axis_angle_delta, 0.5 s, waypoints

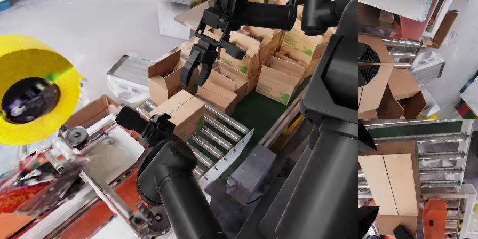R 445 4 182, 4 50 -87, 8 86 50, 83. L 453 185 154, 67 -49 -56, -7 -78 62, 2. Camera 42 565 779, 42 -52 -74, -78 -63 0

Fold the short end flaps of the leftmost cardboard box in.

right position: 0.0 0.0 0.0; rotation: 0.39 -0.55 0.74 0.1; gripper: 8.2
left position: -0.2 -0.2 0.0; rotation: -0.43 0.51 -0.74 0.3; gripper: 0.0
